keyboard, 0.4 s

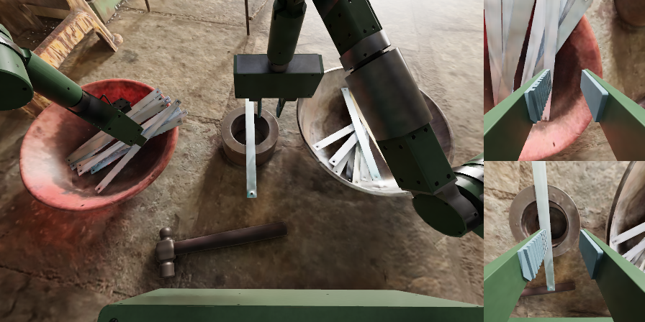R 62 411 327, 1 99 12, 100 -1 0, 40. L -258 434 269, 12 98 16, 86 -2 -52, 36. Camera 579, 0 90 43, 100 0 0

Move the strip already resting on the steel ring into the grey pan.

R> a13 f13 s2 x1 L> a18 f12 s6 i1 e3 x1
